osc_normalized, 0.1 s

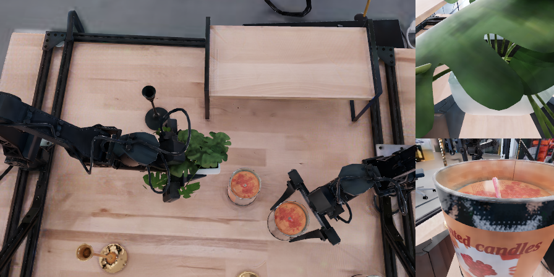R -141 -165 97, -51 83 -25, 85 52 0, 76. L -18 32 125, 10 -89 -45, -99 -12 0, 57. Camera -263 0 999, 33 2 -94, 5 -100 0

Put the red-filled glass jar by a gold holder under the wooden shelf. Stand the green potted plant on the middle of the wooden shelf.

[0.018, 0.005, 0.008, 0.002, 0.002, -0.044, -0.59, 0.025, -0.021, 0.024, -0.001, -0.006, 0.007, -0.13]
